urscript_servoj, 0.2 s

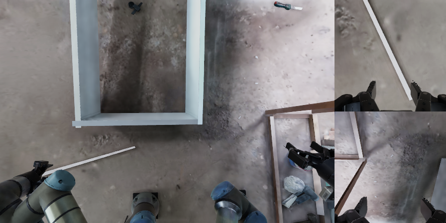R joints 45 -127 111 -95 -71 -42, 374 -310 415, 47 0 -88, -1 100 -1, 87. L joints 135 -91 114 -117 -89 -35, 232 677 171, 1 5 -100, -99 17 0, 60. Camera 444 188 993, 8 -6 -100, 0 -100 6
servoj([0.7841, -2.2138, 1.9373, -1.6665, -1.2383, -0.7251]) # right
rq_move(1) # right
servoj([2.3523, -1.5815, 1.9975, -2.0398, -1.5477, -0.6101]) # left
rq_move(81) # left

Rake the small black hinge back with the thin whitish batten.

servoj([2.4988, -1.3991, 1.8951, -2.0675, -1.5897, -0.7016]) # left
rq_move(82) # left
